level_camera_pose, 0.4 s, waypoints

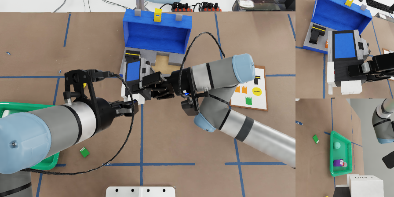R -26 561 230, -92 39 -7, -39 -92 2, 61. L -61 504 171, 40 79 46, 91 -40 -10, 52. Camera 821, 0 94 35, 100 0 0
R493640308408539493461408502061 L485626293540579546591460490052

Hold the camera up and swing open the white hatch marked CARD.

R493640308408539493461408503021 L490636299537580546591459499052
